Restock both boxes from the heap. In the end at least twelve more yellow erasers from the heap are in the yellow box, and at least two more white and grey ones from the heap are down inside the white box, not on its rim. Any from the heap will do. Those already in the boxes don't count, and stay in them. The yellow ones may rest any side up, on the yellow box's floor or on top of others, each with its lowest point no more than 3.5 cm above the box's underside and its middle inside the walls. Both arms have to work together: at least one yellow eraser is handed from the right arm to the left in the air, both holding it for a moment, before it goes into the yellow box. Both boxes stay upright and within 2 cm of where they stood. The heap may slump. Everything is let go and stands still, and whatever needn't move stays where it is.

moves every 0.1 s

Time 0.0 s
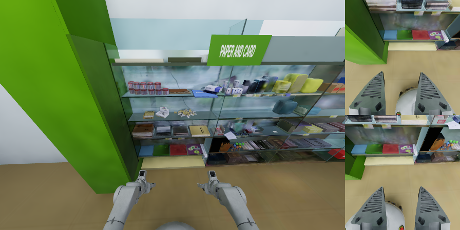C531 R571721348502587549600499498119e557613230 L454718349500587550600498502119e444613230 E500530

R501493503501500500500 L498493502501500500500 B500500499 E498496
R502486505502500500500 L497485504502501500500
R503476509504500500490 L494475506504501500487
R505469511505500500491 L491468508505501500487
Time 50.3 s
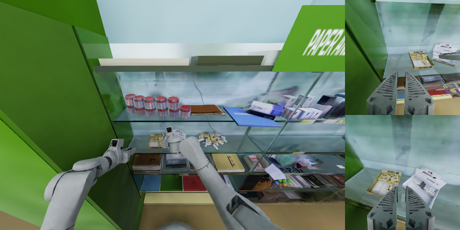C529 R490638398480562576597499525028e548603266 L429631372508557581600499491025e425602224 E500530

R567499491511498496500
R569500492508499495500
R569500493506499495500
R567501492504498495500
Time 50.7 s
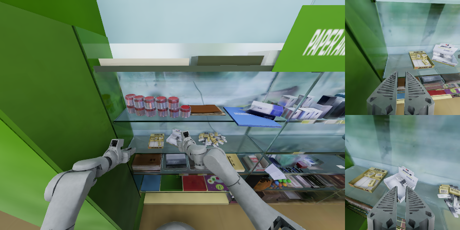C529 R513636397481554582596493527028e570607257 L429631372508557581600499491025e425602224 E500530

R566502491502498495500
R564503491501498495500
R563504491500498495500
R563506489501498495500
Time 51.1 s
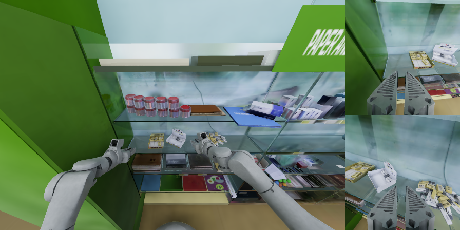C529 R543636395483553583595486529028e592602249 L429631372508557581600499491025e425602224 E500530

R562507488501498495500e538482469
R561511485502498495500e533480464
R561514484503498495500
R560520481503498495500
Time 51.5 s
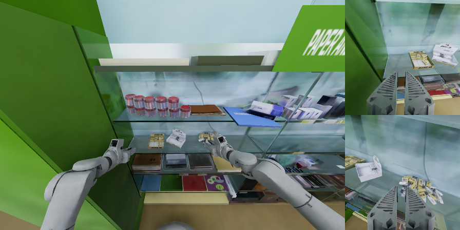C529 R568637392483549586593479530028e606594237 L429631372508557581600499491025e425602224 E500530

R559520481504499495500
R548521485501499496500
R539522491499499497500
R522516502496499497500
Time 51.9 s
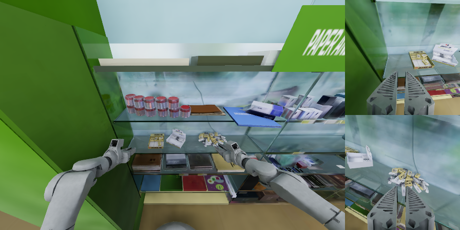C529 R585643388484548586592475531028e611588229 L429631372508557581600499491025e425602224 E500530

R508513509493500497500
R499507508495500498500
R500502504
R500503499
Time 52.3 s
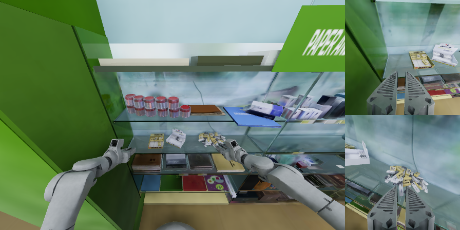C529 R587645391486552584591474532028e612588234 L429631372508557581600499491025e425602224 E500530

R499505498
R499505498
R499505497
R500503498
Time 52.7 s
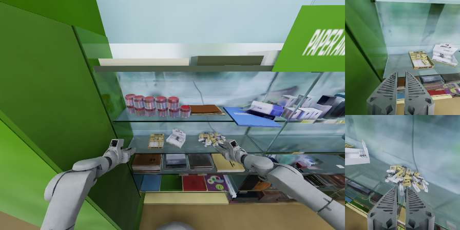C529 R587646391486553584591474532028e612588234 L429631372508557581600499491025e425602224 E500530

R499502499
R499502499
hold
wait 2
R499502508500500501505
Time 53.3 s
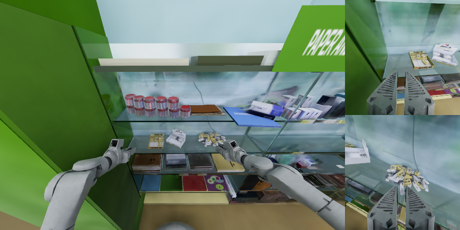C529 R587647391485553583591474532029e612588235 L429631372508557581600499491025e425602224 E500530

R497505515500499501505
R498505520501500501505
R498503522
R497503520
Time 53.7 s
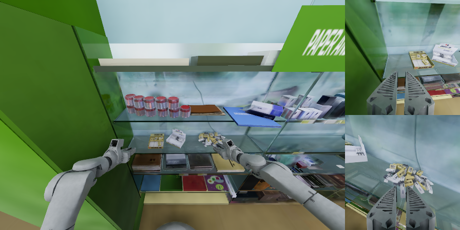C529 R585652396485554583591475533033e610591240 L429631372508557581600499491025e425602224 E500530

R498501518
R499499511501500500475
R499496506501500500475
R499497503501499500490
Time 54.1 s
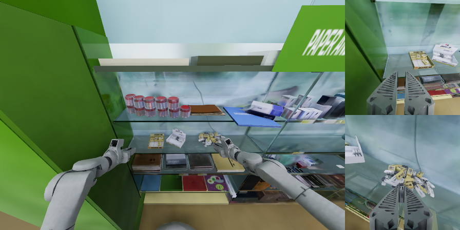C529 R585652400485553583591475532015e609592243 L429631372508557581600499491025e425602224 E500530

R499499501500499500494
R500498501500500500494
R500498501501500500494
hold
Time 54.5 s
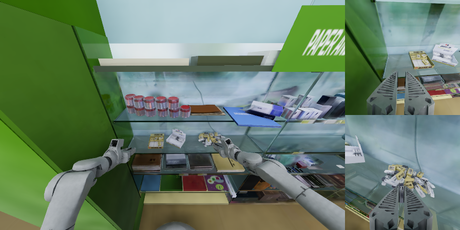C529 R585652400485553583591475533015e609592243 L429631372508557581600499491025e425602224 E500530

hold
hold
hold
R501494498
R501487496502500501490
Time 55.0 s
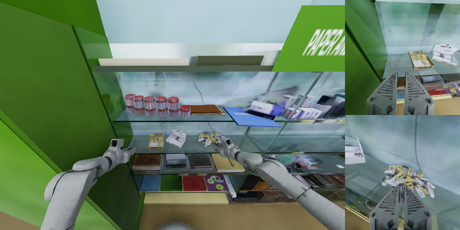C529 R585650399485552584591475533015e609592243 L429631372508557581600499491025e425602224 E500530

R491481496501503503490
R480482495500505504490
R465485497497508506490
R456489500494510508490
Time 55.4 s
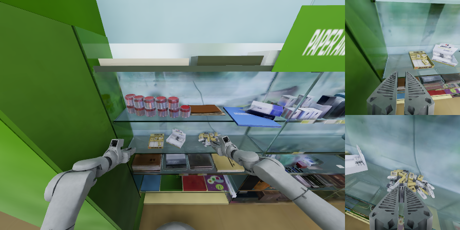C529 R577645398490554584595481524015e604595243 L429631372508557581600499491025e425602224 E500530

R447489502494511510490
R447486504495512509490
R450488504495510509490
R455488504496508508490
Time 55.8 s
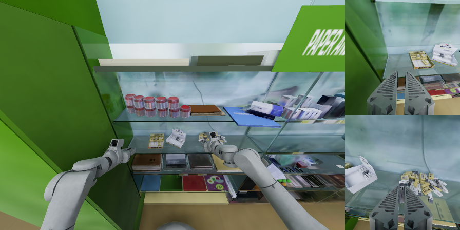C529 R561642398496559581599491511015e587604251 L429631372508557581600499491025e425602224 E500530

R466491503497506506490
R472493502498504505490
R484495501499502503490
R491498500
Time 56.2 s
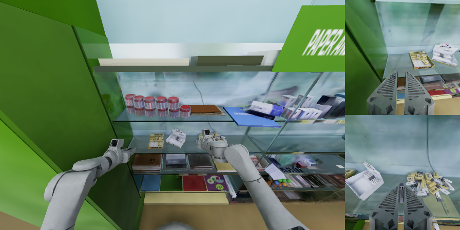C529 R552640399499561579600497504015e574606256 L429631372508557581600499491025e425602224 E500530

R497500499
R498500499
R497501499
R498501499
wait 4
R491498499502499500490
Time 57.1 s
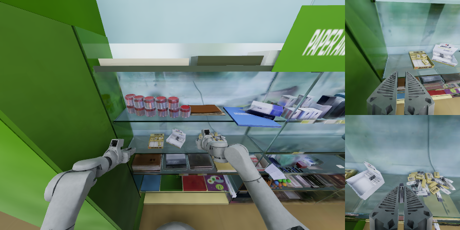C529 R552640398498561579600498504015e573606256 L429631372508557581600499491025e425602224 E500530

R483496497503497500490
R472492496505496501490
R465490496506495501490
R451492496506492502490
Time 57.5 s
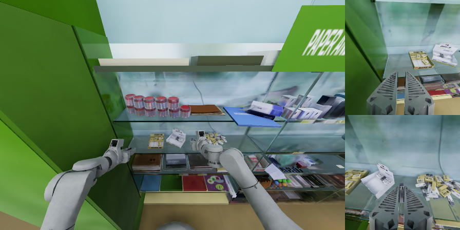C529 R537638396491556582599499512015e573607252 L429631372508557581600499491025e425602224 E500530

R444493497505491502490
R440494502504491502490
R439494509503491502490
R445493527505491502490
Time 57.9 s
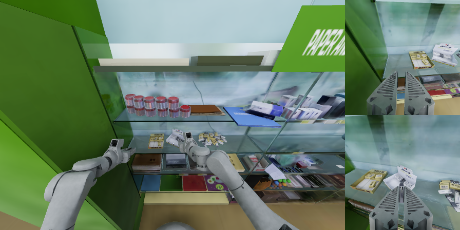C529 R511637397477553582597501526015e570607256 L429631372508557581600499491025e425602224 E500530

R452490543508492503490
R468499548504495502490
R479509546498498500490
R490515532494499497490
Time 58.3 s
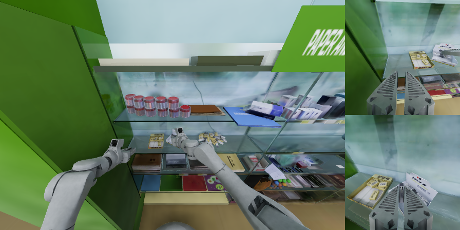C529 R499640412472552581595502532015e564604270 L429631372508557581600499491025e425602224 E500530

R494517518491500497490
R497519507490500497490
R499517504491500497490
R502515504494500498490
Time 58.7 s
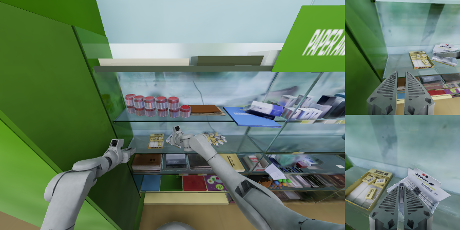C529 R497648415473563573594501533015e558600279 L429631372508557581600499491025e425602224 E500530

R502514504497501499490
R501508502499501500514e494500500
R500501502500500500510
R501499502500500500508
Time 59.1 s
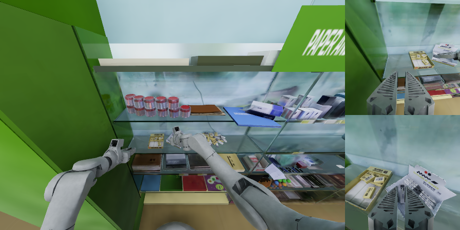C529 R497651415474565572594502533023e557599280 L429631372508557581600499491025e425602224 E500530

R503500502
R503500502
R504500502
R503500501
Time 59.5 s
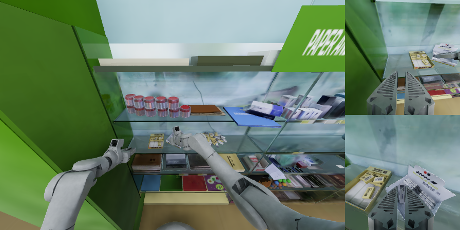C529 R497651415474565572594502533023e557599280 L429631372508557581600499491025e425602224 E500530

hold
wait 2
R502493495502500501500
R503487491504500501500
R507479484507500502500
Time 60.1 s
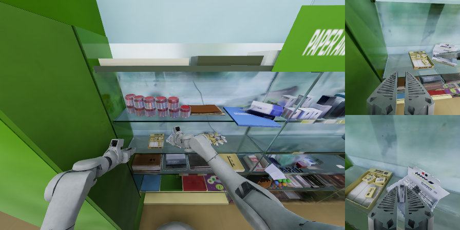C529 R498647413473562574594502533023e559601276 L429631372508557581600499491025e425602224 E500530

R510474480508501503500
R524477475507500501511
R536482472506499499511
R549490470503498498519
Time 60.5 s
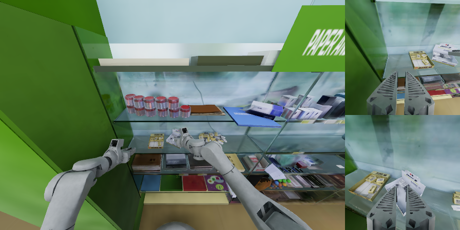C529 R510637405472554580594499533035e571605264 L429631372508557581600499491025e425602224 E500530

R554496468501498497515
R560499474501498495514
R560501479501497495508
R562502488501497495505
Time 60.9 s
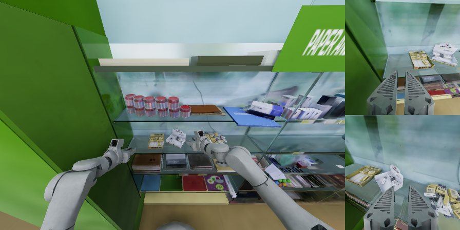C529 R535635397474553580593493535050e590602253 L429631372508557581600499491025e425602224 E500530

R562502493501497496500e539484478
R563503496502497496500e535483478
R563505496502498495500
R564508497502498495500
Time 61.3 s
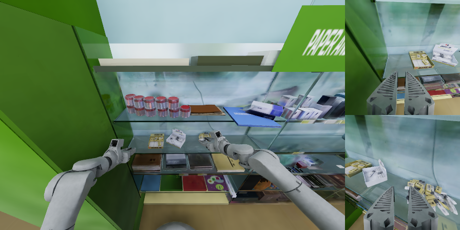C529 R560635397474552581592487538051e604596245 L429631372508557581600499491025e425602224 E500530

R564508499503498496500
R563511500505498497500
R561512500506498497500
R547515507502499497500
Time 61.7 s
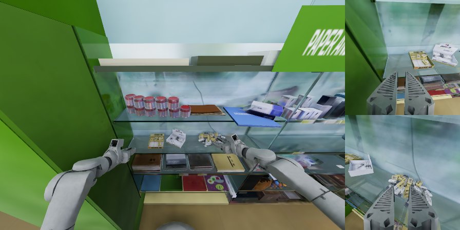C529 R585639398474548584590481539051e611590240 L429631372508557581600499491025e425602224 E500530

R534517515499499497500
R514512520497499498500
R502507520496500498500
R497502513
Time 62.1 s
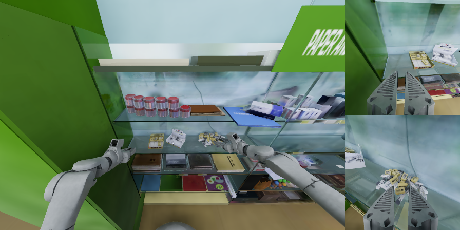C529 R591644403475553581589480540051e612589247 L429631372508557581600499491025e425602224 E500530

R499498506
hold
R498502499
R497502499
R497502499
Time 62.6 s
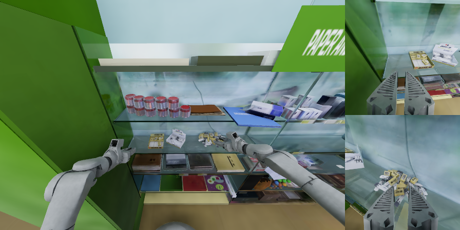C529 R591644405475553581589480540051e612589249 L429631372508557581600499491025e425602224 E500530

R498501500
hold
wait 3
R498504506
R497508511500499500500
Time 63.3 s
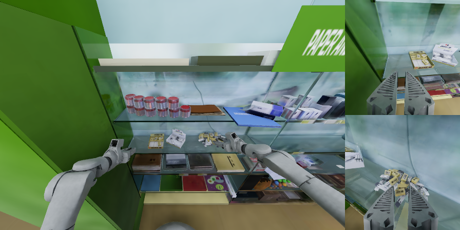C529 R590645405475554581589479541051e611590250 L429631372508557581600499491025e425602224 E500530

R497508516
R496505519
R495503517
R496502515
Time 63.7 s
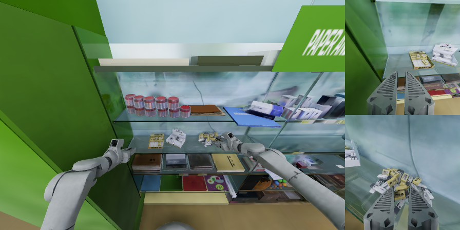C529 R589650411475554580589479541051e608591256 L429631372508557581600499491025e425602224 E500530

R497499510501500501478
R498498505501500501478
R498499501501500501489
R498499501500499500492
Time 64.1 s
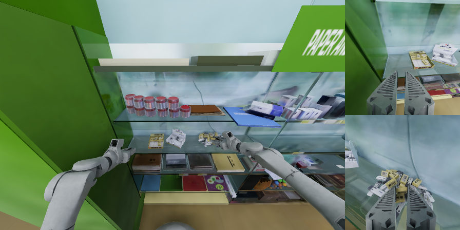C529 R588649413474553581589480541038e607592257 L429631372508557581600499491025e425602224 E500530

R499499500500499500492
R500499501500500500492
hold
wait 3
R501493500501500501490
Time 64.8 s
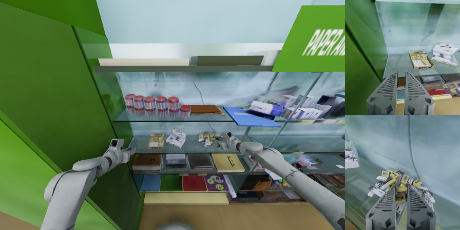C529 R588649413474553581589480542038e607592257 L429631372508557581600499491025e425602224 E500530

R501486499503500501490
R497478498504501501490
R493475496503501502490
R480482490500505504490
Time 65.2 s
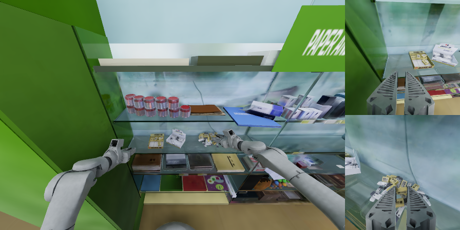C529 R587641413476549583590480538038e607592254 L429631372508557581600499491025e425602224 E500530

R468491484498509505490
R453496478496511506490
R449496477495512507490
R447495478496512507490
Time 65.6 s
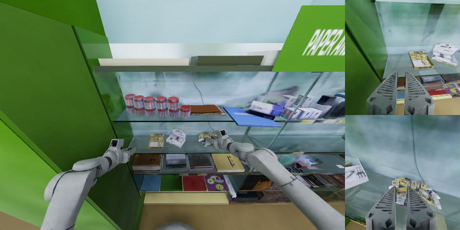C529 R572638405487552585596487523038e598599250 L429631372508557581600499491025e425602224 E500530

R446496478496512507490
R450496480496511508490e442522497
R456494484498510507490e444517497
R466495489499507505490
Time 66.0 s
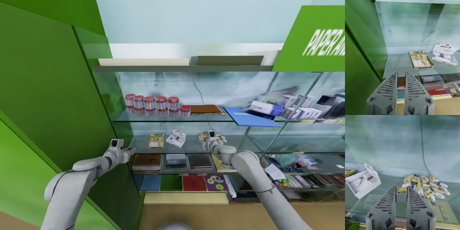C529 R556637398496555584600496508038e579606248 L429631372508557581600499491025e425602224 E500530

R474497491499505504490
R488498495499502502490
R493498498
R498499500
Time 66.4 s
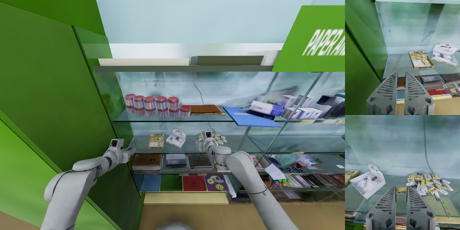C529 R552637396497556583600498505038e573607248 L429631372508557581600499491025e425602224 E500530

R498498500
R498499500
R498499500
R498499500
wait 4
R492499501
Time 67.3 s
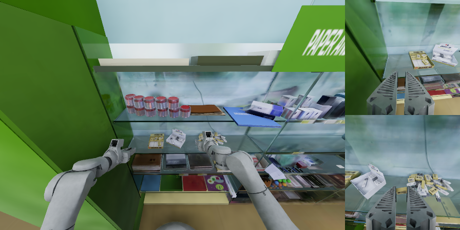C529 R551637396497556583600498505038e572607248 L429631372508557581600499491025e425602224 E500530

R484499502
R469499503501498500490
R463500504502498500490
R452498506503498501490
